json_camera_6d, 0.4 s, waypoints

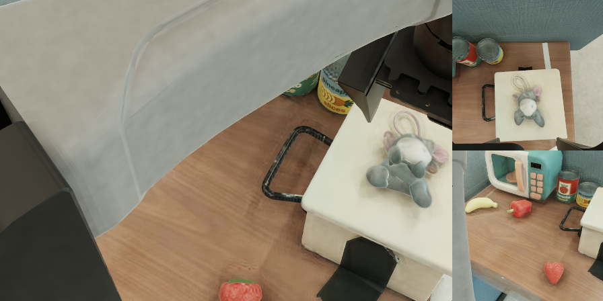R 147 -14 492, 21 21 96, 86 43 -28, 74. Camera 606, 0 -56 -83
{"arm": {"position": [0.147, -0.014, 0.492], "rotation": [0.465, -0.881, 0.090, 0.860, 0.425, -0.281], "gripper": 0.074}}

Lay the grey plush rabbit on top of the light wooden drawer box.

{"done": true}
